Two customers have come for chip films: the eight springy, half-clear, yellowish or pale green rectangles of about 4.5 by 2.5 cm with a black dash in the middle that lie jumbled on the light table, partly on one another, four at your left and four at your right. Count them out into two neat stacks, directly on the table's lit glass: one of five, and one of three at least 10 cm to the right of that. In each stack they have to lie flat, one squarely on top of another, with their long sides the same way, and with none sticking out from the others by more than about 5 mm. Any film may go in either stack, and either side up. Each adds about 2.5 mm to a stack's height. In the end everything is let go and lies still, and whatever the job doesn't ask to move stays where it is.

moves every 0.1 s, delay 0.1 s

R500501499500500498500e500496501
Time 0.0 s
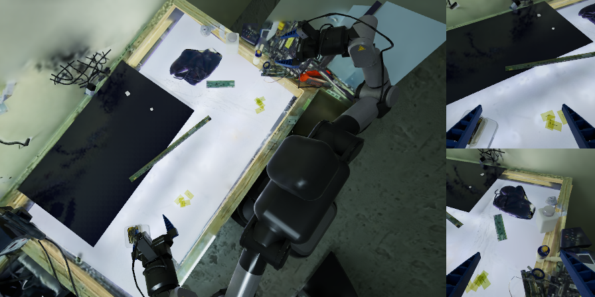C583 R555717374421558519524501597101e648717329 L437719208460560569587501550101e505717134

R498503497501499494500e501487503
R496507493503497488500e500473505
R493512489504495482500e497462508
R490518484504493478500e491453512
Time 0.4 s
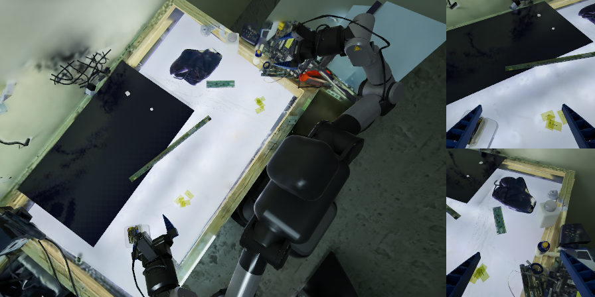C583 R554719372428566518521495598101e647710331 L437719208460560569587501550101e505717134

R487526479504491475500e483450514
R486535473503489472500e473450517
R486542468502487471500e463453519
R488548464500486472500e456461520
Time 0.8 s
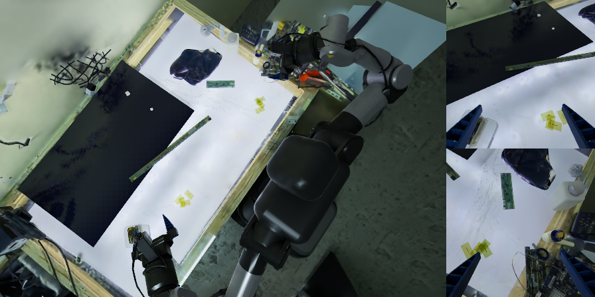C583 R548730363453587514504486599101e639691337 L437719208460560569587501550101e505717134

R492552460498485473500e451472520
R497552458496485475500e450482519
R501547459496486479500e453491516
R504540463495488483500e460499513
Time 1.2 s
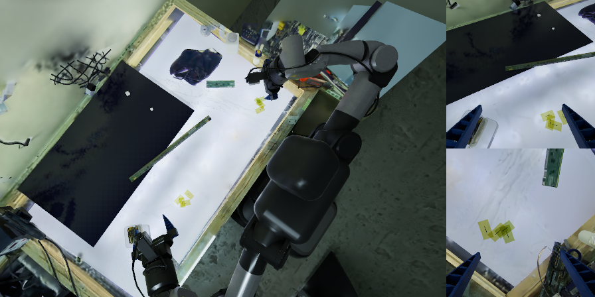C583 R545750347485599506479491597101e620680344 L437719208460560569587501550101e505717134

R505531470496490487500e469503509
R505519481497494492500e481503505
R502507492499498497500e493501502
hold
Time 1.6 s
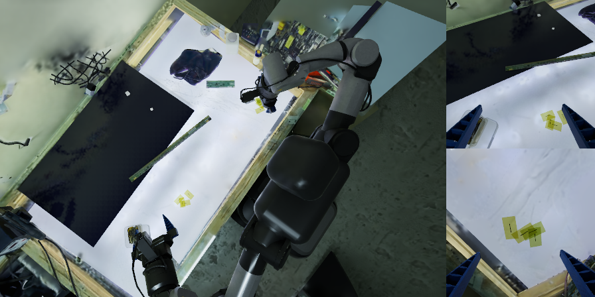C583 R547761337500600500467500594101e609680347 L437719208460560569587501550101e505717134

hold
hold
hold
R499509496500498500465
R497518493500496500465
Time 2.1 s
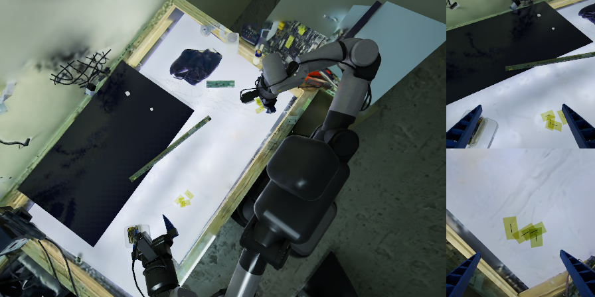C583 R546762336500600501466499594088e608680348 L437719208460560569587501550101e505717134

R498522491499496500460
R499520492499496499462
R499517494500497499474
R499510496500498500490
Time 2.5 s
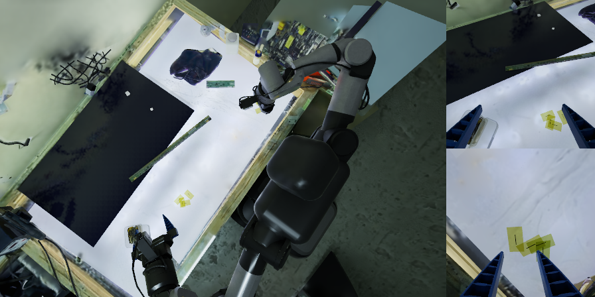C583 R545770333500600500461500592033e605682349 L437719208460560569587501550101e505717134

R500508497500498500500
R500509498500497500500
R500509497499497499500
R500507497499497499500e495497499
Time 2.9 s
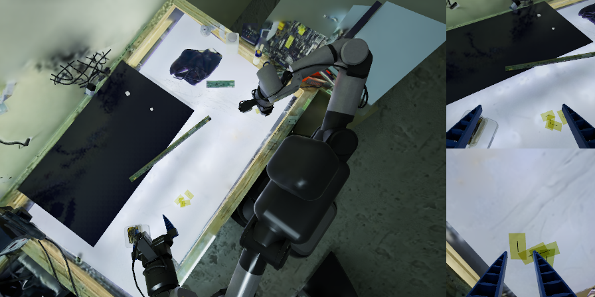C583 R545772332500600500458500591032e604682349 L437719208460560569587501550101e505717134

R500505499e497496499
R500504500
R499505499
R499506499
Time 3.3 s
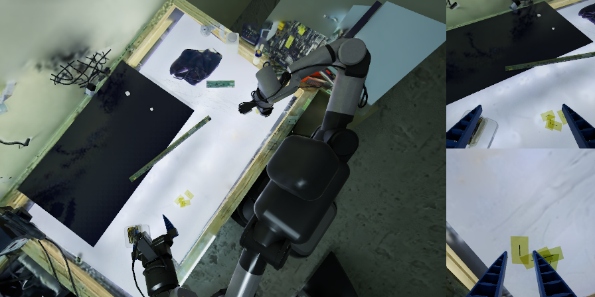C583 R545774331500600500456500590032e602682349 L437719208460560569587501550101e505717134

R500505499
R501503499
hold
hold
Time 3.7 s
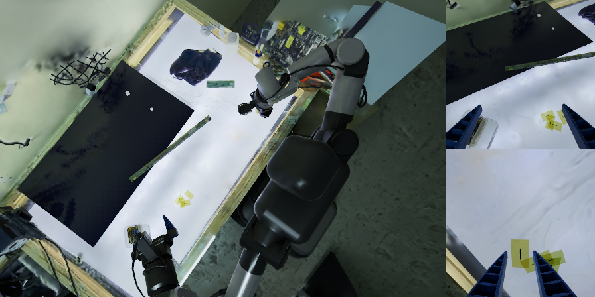C583 R545776331500600500456501590032e601682349 L437719208460560569587501550101e505717134

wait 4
R500503500
R499507501
R500508500
R500507500
R500505500
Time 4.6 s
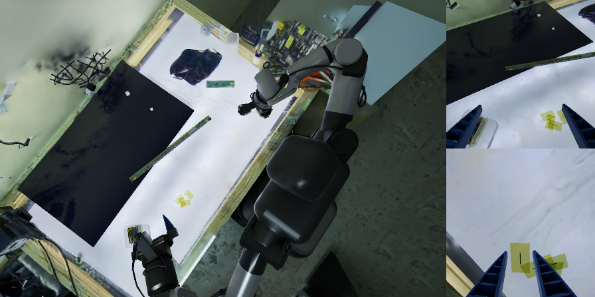C583 R545778331500600500456501590032e601683349 L437719208460560569587501550101e505717134

R500504500
R500502500500500500485
R500501500500500500485
R500500500500500500492
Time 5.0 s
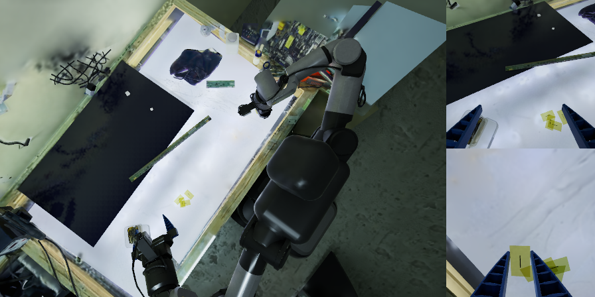C583 R545779331500600500456500590023e600683350 L437719208460560569587501550101e505717134

R500500500500500500495
R500500500500500500495
R500500500500500500495
R500497500500500500505
R500493500
R500486501
R499481501
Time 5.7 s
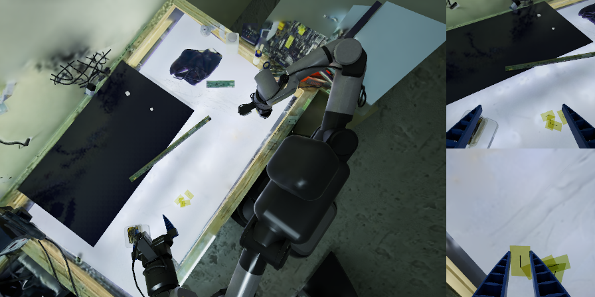C583 R545777331501600499456501590023e601683349 L437719208460560569587501550101e505717134

R498487501
R498495501
hold
hold
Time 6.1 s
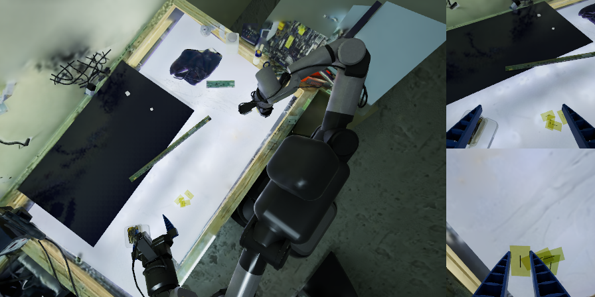C583 R545774331500600500456500590023e599681349 L437719208460560569587501550101e505717134

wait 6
R493500495500496500500e492499500
R477502483500485501500e472496499
R461503469500474501500e450492496
R458505461500469500500e439490490
R463505462501471499500e443491485
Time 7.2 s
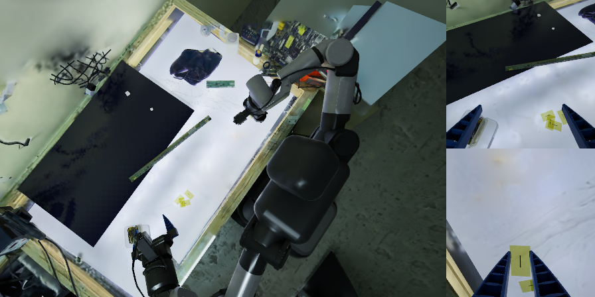C583 R532775320499600499429500571023e588679347 L437719208460560569587501550101e505717134

R477504474501481499500e462494487
R490503488500493500500e484497494
R498502498
hold
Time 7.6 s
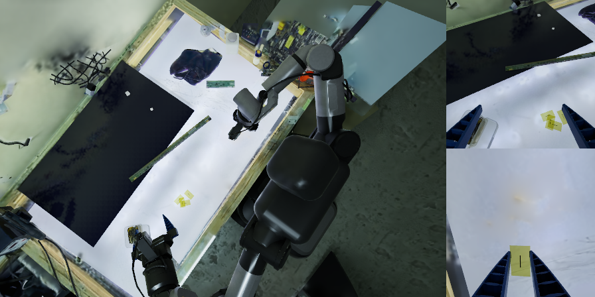C583 R526776313500600500418500558023e576678344 L437719208460560569587501550101e505717134

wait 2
R500505500
R501508501
R502508501
R501506500
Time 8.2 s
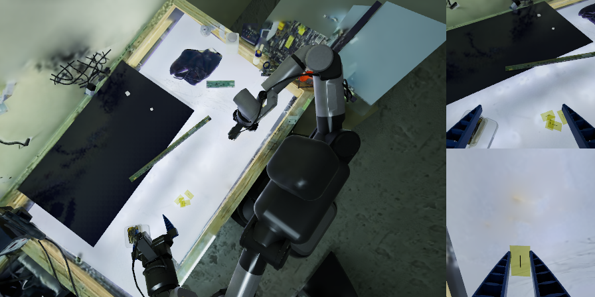C583 R526778314500600500419500558023e575678344 L437719208460560569587501550101e505717134

R501504499500499500514
R501502500500500500509
hold
hold
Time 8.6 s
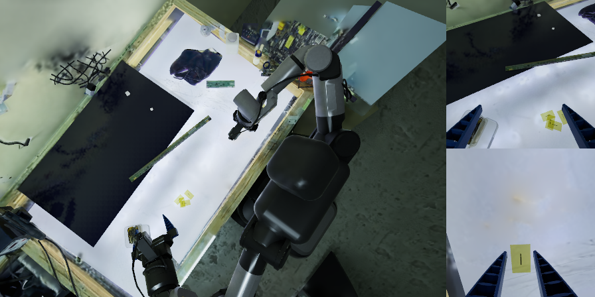C583 R526779313500600500419500558033e575679344 L437719208460560569587501550101e505717134

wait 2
R500497500
R500493500
R500489500
R499486500
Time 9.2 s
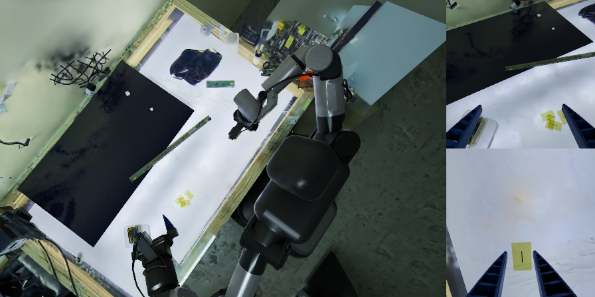C583 R527778313500600500419500559033e575678344 L437719208460560569587501550101e505717134

R498490500
R498496500
hold
hold
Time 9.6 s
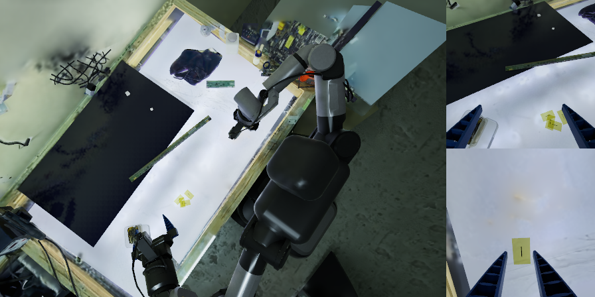C583 R527775313500600500419500559033e579677344 L437719208460560569587501550101e505717134

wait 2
R503498510501502500500e506498501
R513497535502511500500e524495504
R529498560503522499500e545494507
R543500569502528500500e559497507
R550502561500528500500e563502504
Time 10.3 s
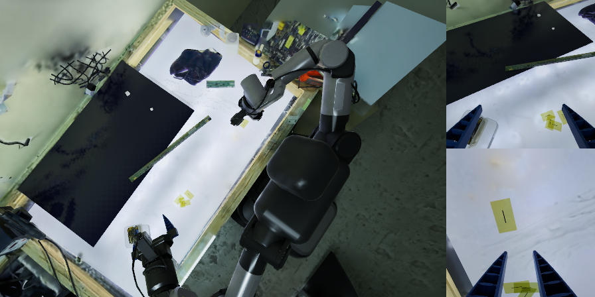C583 R534774330500600502432499574033e588676346 L437719208460560569587501550101e505717134

R547505545498524501500e555506501
R532505525497516501500e536506499
R513503509498507501500e515503499
R501501502
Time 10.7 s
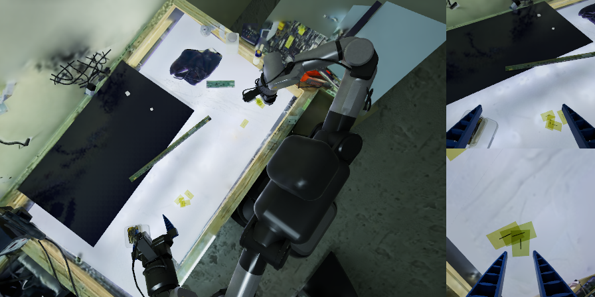C583 R550775346500600500456500590033e607677346 L437719208460560569587501550101e505717134

hold
hold
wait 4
R502503500
R503507500
